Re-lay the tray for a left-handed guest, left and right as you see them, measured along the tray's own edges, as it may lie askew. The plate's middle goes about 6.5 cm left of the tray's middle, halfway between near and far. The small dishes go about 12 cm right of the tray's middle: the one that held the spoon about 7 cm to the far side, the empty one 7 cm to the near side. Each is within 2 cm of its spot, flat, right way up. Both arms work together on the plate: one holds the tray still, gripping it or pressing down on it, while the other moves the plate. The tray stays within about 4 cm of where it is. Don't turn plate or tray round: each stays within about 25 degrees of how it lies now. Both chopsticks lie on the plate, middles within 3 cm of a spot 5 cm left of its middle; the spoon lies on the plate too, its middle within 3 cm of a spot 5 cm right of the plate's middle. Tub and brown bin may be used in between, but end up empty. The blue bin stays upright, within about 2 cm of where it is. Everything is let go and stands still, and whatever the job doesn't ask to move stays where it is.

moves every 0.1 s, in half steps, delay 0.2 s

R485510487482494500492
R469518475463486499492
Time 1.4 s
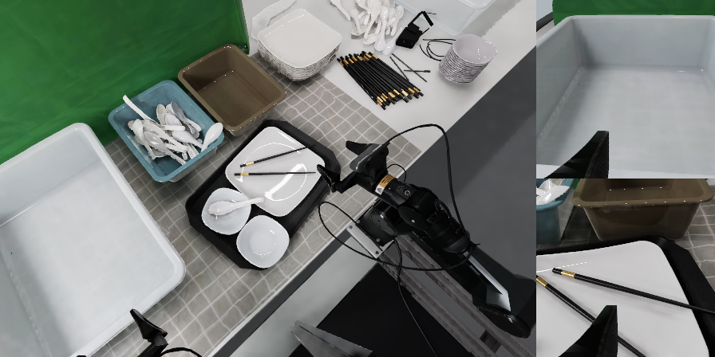C565 R541656338437532571575503566100 L427645240433518572573502568100

R455524460446482497485
R446522452438480498488
R445522445435484495484
R445524442434484492488
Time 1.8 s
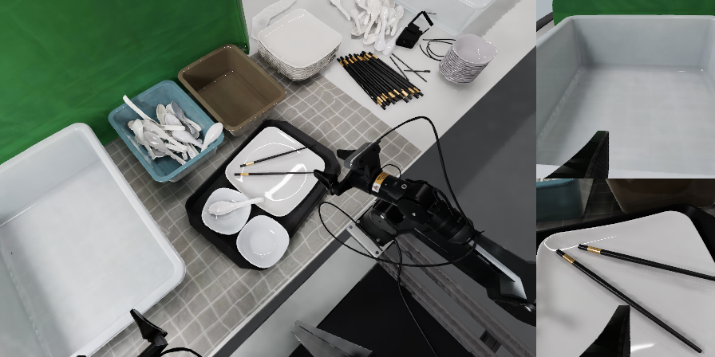C565 R537660333433547558571516569084 L427645240433518572573502568100

R447524436434486489482
R445526432434488487487
R445528426434490481482
R446528422434490478487
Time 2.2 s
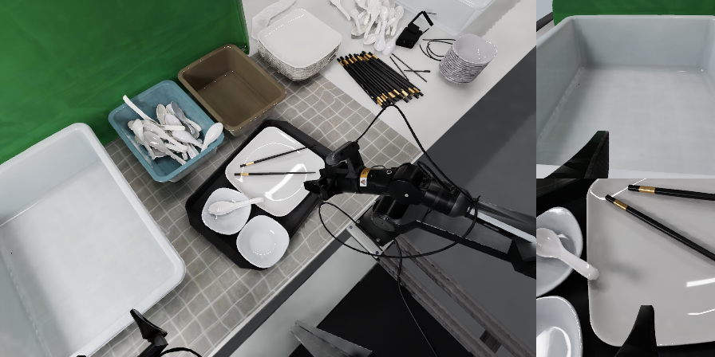C565 R528665324432567530566538565062 L427645240433518572573502568100

R450532418436494472479
R451534413438494471484
R457532419446496470483
R463530424452498473489
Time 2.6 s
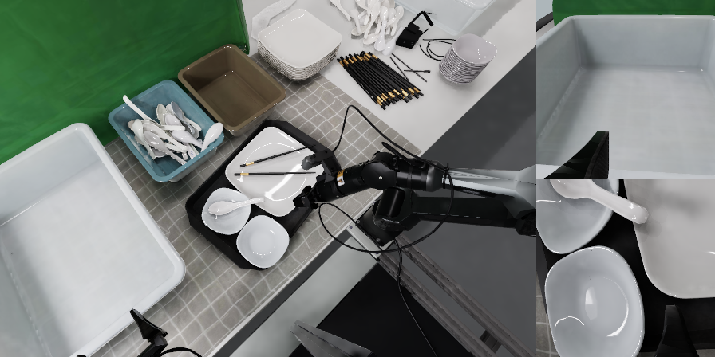C565 R520671311442582499569550551035 L427645240433518572573502568100

R475518450469498483495
R486506474485500492500
R494500489494498497500
R497498495
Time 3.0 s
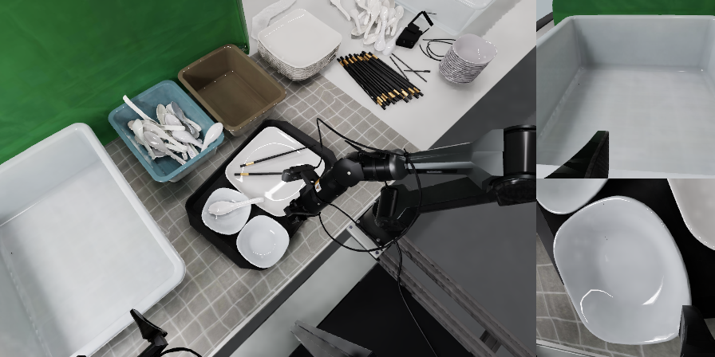C565 R515676301454586479577551540022 L427645240433518572573502568100

R497498495
R496498496
R497498497
hold
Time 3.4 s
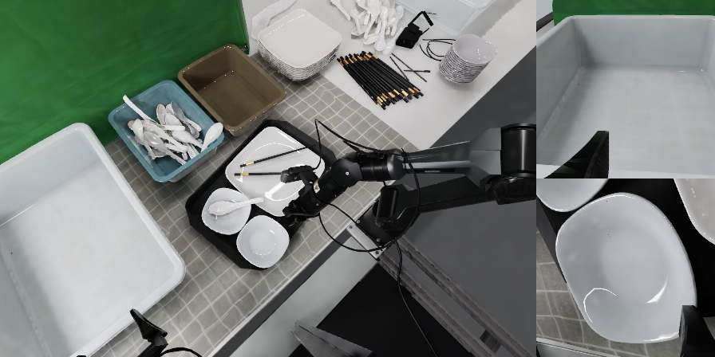C565 R514676301454586478577551539022 L427645240433518572573502568100

hold
hold
hold
hold
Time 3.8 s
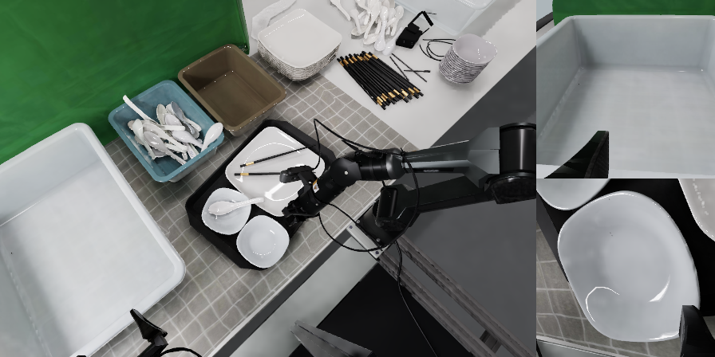C565 R514676300455586477576551539022 L427645240433518572573502568100

R491520495500494500500
R484540488500490500500
R478548486501490501500
R480552490
R484542494
R488536495
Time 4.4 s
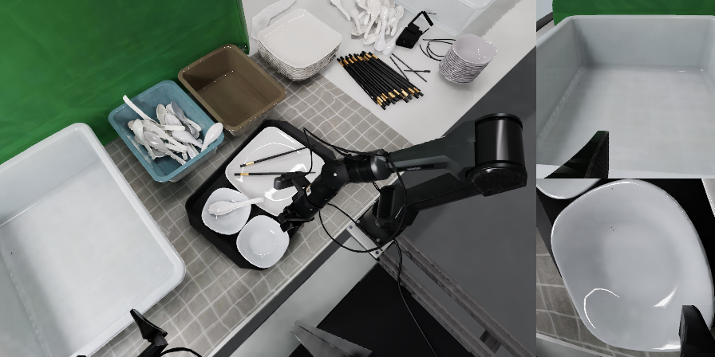C565 R511681298456586473574551543022 L427645240433518572573502568100

R496524499
R503514503
R507508504503500497493
R509508502503500497493
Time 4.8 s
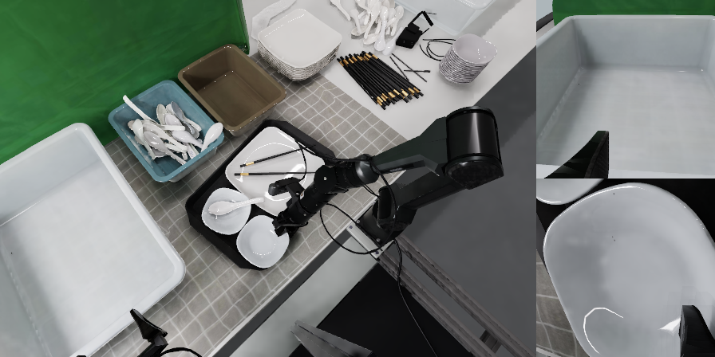C565 R508685297455585473574552543022 L427645240433518572573502568100

R507508504
R507506504
R507506504
R506504503
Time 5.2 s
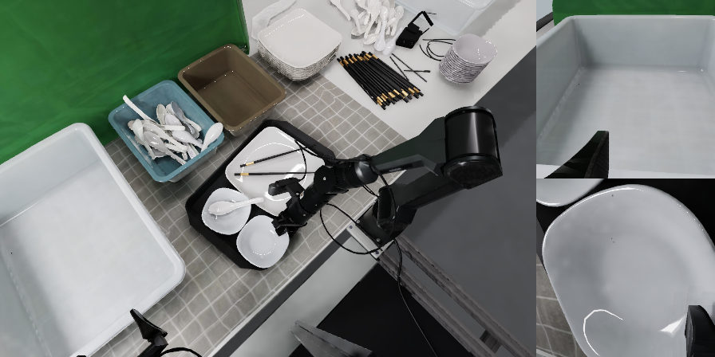C565 R508686297455586473574552543015 L427645240433518572573502568100

R504502501500500500485
R503502500500500500485
R501502501500500500495
R503502500499502499495
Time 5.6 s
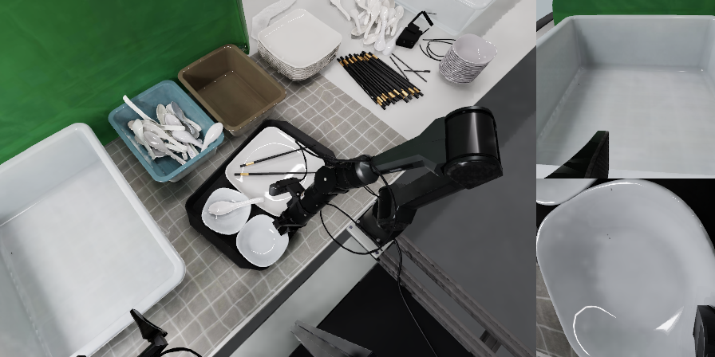C565 R509686297456586474574551544006 L427645240433518572573502568100

R503502500499502499495
R503476500
R503448500
R500426500
R499416499
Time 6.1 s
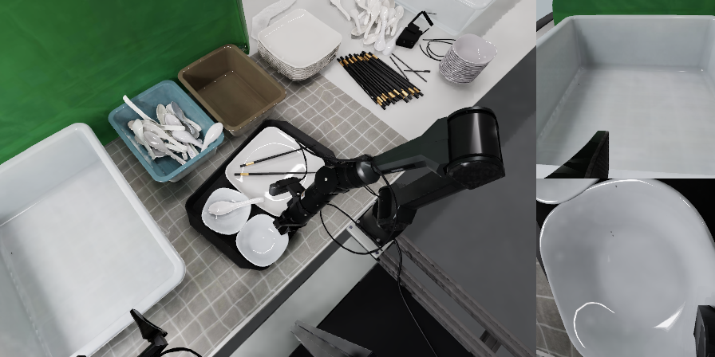C565 R509685297456586474574551544005 L427645240433518572573502568100

R499412501
R496408502
R493430502
R495456503
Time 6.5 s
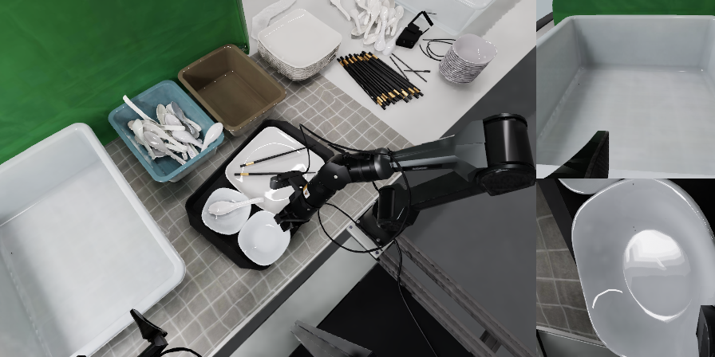C565 R510674296458587473575550543003 L427645240433518572573502568100

R495474503
R492478503502500507498
R490478502502500507498
R489478503502500507498
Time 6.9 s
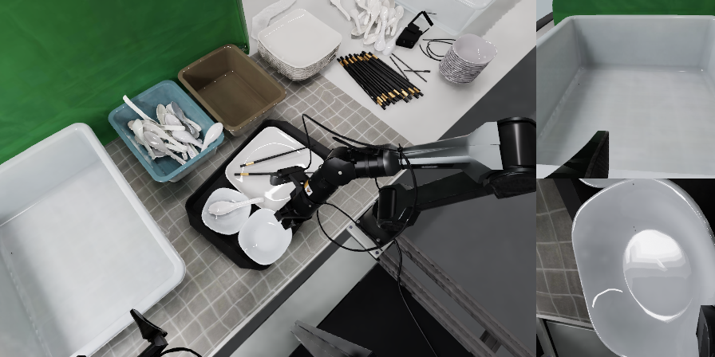C565 R510669296459587473576549543003 L427645240433518572573502568100

R492482503503498505498
R496490502
R497496500
hold
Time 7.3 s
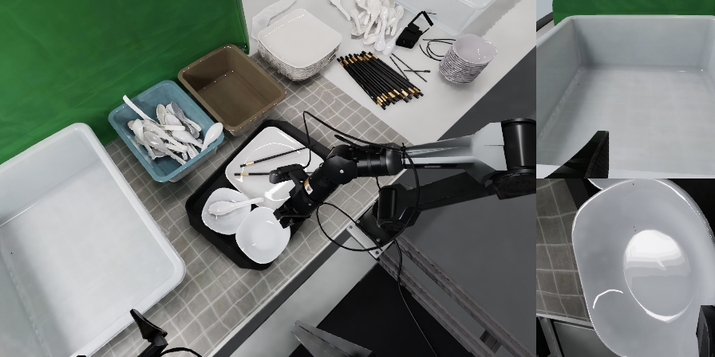C565 R509667297457586474575551543003 L427645240433518572573502568100

hold
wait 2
R508500515499504501498
R516498533499508501498
R532498561500512503498
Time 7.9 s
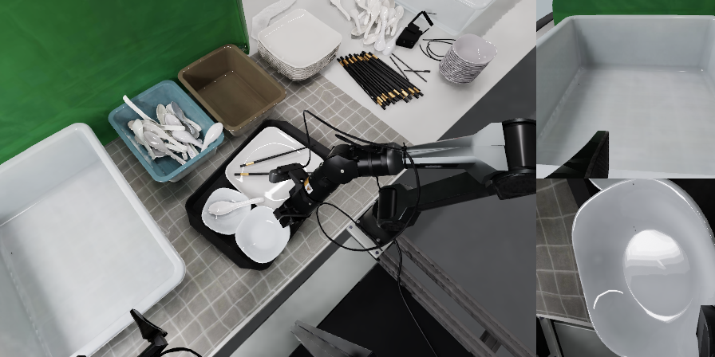C565 R509667297456586474574551544003 L427645240433518572573502568100

R545500575497516503498
R554502589496518504498
R556502593496518504498
R556504596496518504498
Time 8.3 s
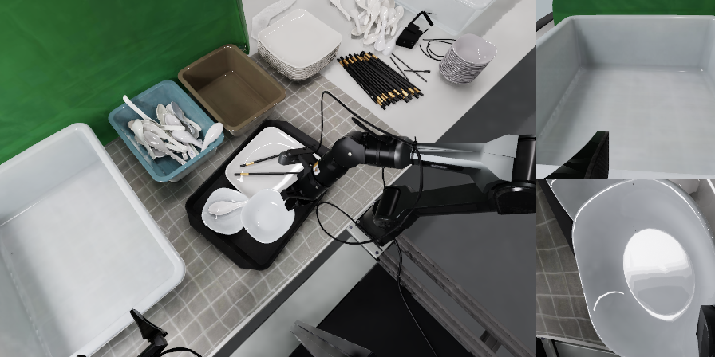C565 R514665309452585480577552537003 L427645240433518572573502568100

R555504595496518507498
R552506598495518506498
R549506601495518509498
R548506602495518509498
